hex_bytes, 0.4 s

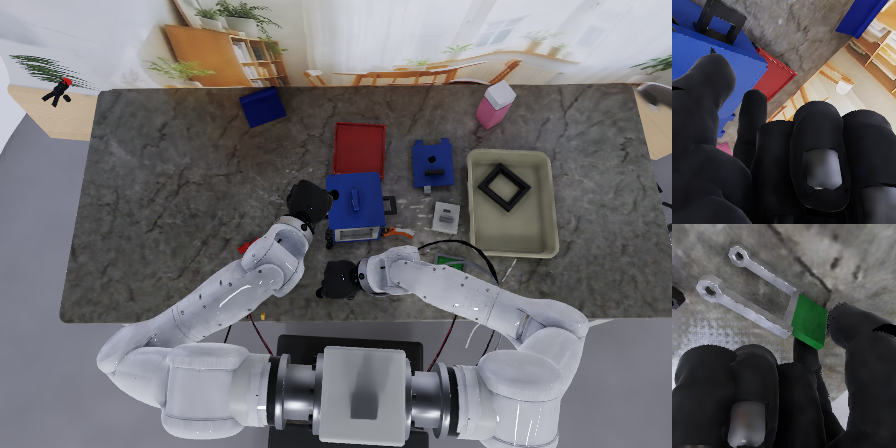R -2 1249 269, -5 97 -26, 91 -6 -40, 19, tips -7 -130 209, 0 -150 197, -25 -123 111, 3 -113 108, 6 -116 93. L -53 1051 411, 21 97 10, 28 -16 95, 17, tips 21 141 194, 29 162 184, -4 137 98, 19 125 96, 23 129 78. Camera 1277, 0 94 34, 100 0 0

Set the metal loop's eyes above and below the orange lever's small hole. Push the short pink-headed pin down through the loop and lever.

7CF84762280283A8D0B8A7E68228117F27DE817800800800800800800800800800800800800800800800CA8800800800800800800800800800800800800800800800
